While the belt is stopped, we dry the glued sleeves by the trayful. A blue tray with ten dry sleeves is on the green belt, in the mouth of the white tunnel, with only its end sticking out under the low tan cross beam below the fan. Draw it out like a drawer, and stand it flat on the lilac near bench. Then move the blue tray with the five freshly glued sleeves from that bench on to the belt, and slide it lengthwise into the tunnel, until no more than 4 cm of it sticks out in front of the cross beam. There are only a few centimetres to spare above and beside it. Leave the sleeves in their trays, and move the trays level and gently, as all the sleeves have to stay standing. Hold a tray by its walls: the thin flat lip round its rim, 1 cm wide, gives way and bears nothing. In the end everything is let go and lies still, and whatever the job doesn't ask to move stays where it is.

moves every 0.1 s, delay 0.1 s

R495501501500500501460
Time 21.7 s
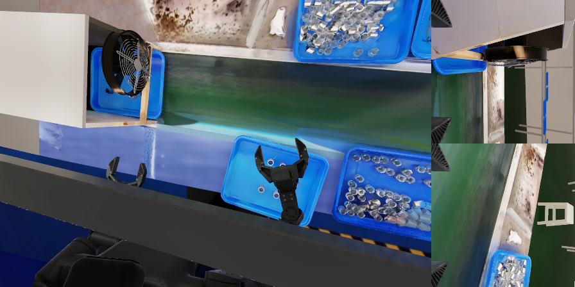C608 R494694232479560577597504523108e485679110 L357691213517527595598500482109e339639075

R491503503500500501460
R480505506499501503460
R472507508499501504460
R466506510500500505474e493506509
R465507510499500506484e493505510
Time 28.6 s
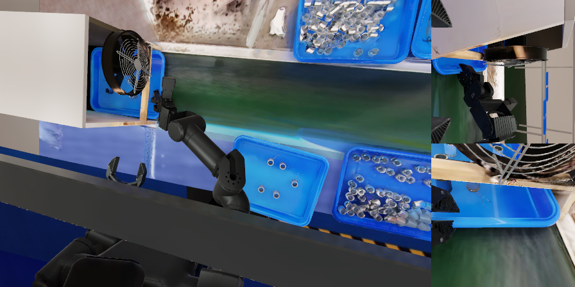C608 R364741274446573541577563491012e458665194 L357692213517527595598500482109e326637078

R500501499500500500489 Le487498504
R500501499500500500490
Re503495505
R503499499e507495506
R506497499
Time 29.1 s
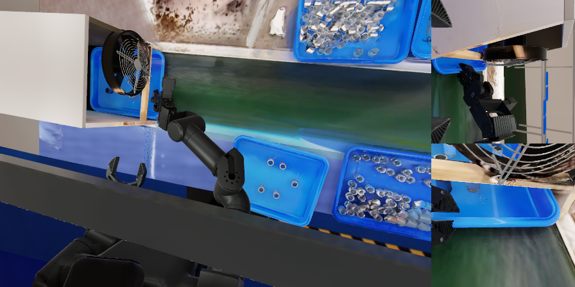C608 R364741274445573541577563490011e460664195 L357691213517527595598500482109e324637079

R514496499
R519495499
R526495498
R530494497
R532495497500500500490
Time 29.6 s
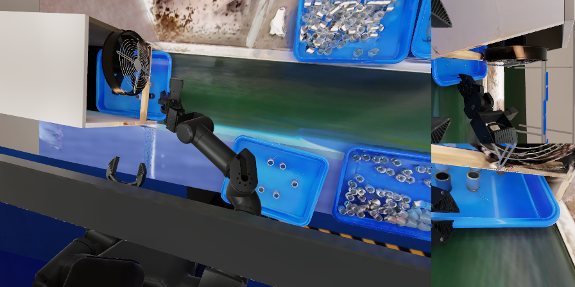C608 R374741272447574541578562491011e470665194 L357691213517527595598500482109e323637079

R532495498
R532495498500500498490 L501501500
R533495497500500497490 L502502501499500499500
R532494498500500497491 L509506504495501496460
R533495497500500497491 L515508507493502493460
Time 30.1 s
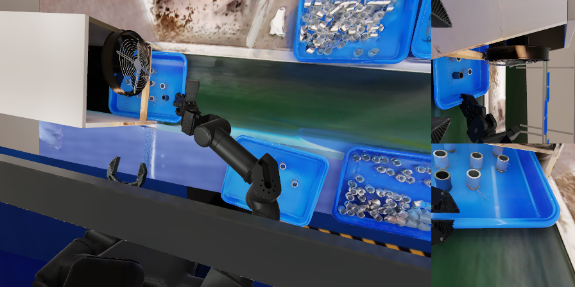C608 R392740270450577540581557490010e485664191 L358693213517529594598498482107e323638080

R533496498500500497492 L521508511491502490460
R534496498500500497492 L524511513489502489460
R533496498500501497492 L525509515490502490474e493530519
R534496498500501497493e522498489 L525509516490503490484e494533523
R533496497500500497493e521498489 L525510517490503490494
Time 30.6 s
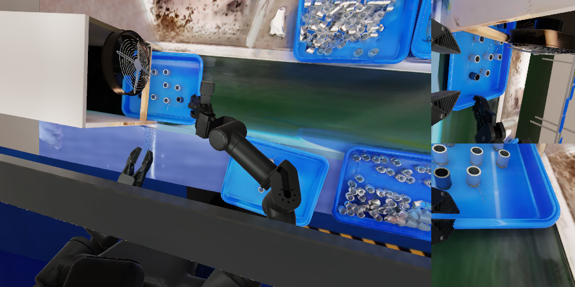C608 R410740267456581539585551490008e497662188 L369701217526545585596478482050e321648086

R534496498500500497493 L522508519491502492500
R534496498500500497494 L521507521491502493500
R534496498500501497494 L521508522491502493500
R534496498500501497494 L518507524493501495500
R534497498500500497495 L518508525493501496500e507535544
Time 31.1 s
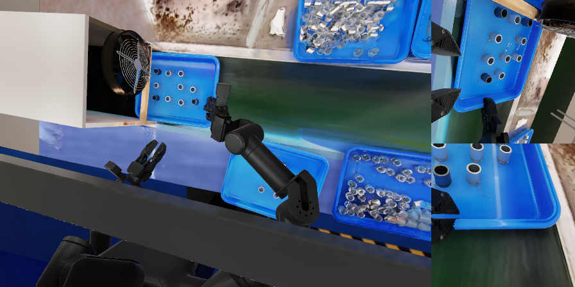C608 R428740264462584539589545489006e508659182 L381708223537558573591461485046e325667101

R534497498500500496495 L520508525493502496500e505531548
R534496498500500496495e515494489 L518508526493503498500
R533496498500500497496e515495488 L518507527493502499500
R534497498500501497496 L518505528494502499500
R535497498500501497496 L518505528495502500500e503513548
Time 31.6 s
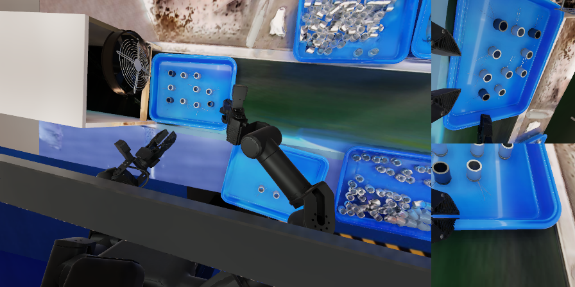C608 R446740262469587538592537489005e516655177 L391714233541567562589456489046e331681123

R534496498500500497496 L517506529495502501500e498509549
R534496499 L516507528496503503500
R533497499500500499497 L516506528496503503500
R534497500 L517505528495503502500
R535497500 L517505529495503502500e500497547
